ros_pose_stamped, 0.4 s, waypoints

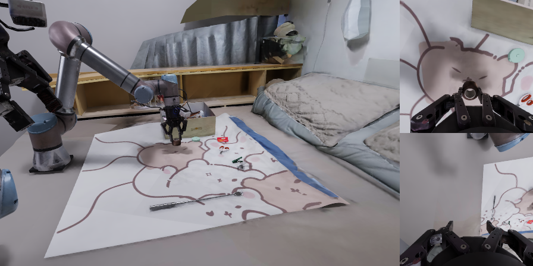R 379 -371 421, 48 0 -88, 1 100 0, 88. L 590 346 79, 7 -18 -98, 94 34 0, 43. Camera 570 -731 522, 12 93 -36, 99 -13 0
right_pose: {position: {x: 0.3786, y: -0.3708, z: 0.4206}, orientation: {x: 0.003, y: 0.969, z: 0.002, w: 0.249}}
right_gripper: {position: 0.0876}
left_pose: {position: {x: 0.5904, y: 0.3457, z: 0.0785}, orientation: {x: 0.573, y: 0.814, z: -0.054, w: 0.078}}
left_gripper: {position: 0.0432}

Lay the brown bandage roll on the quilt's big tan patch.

left_pose: {position: {x: 0.5896, y: 0.3440, z: 0.0400}, orientation: {x: 0.572, y: 0.815, z: -0.055, w: 0.076}}
left_gripper: {position: 0.0036}
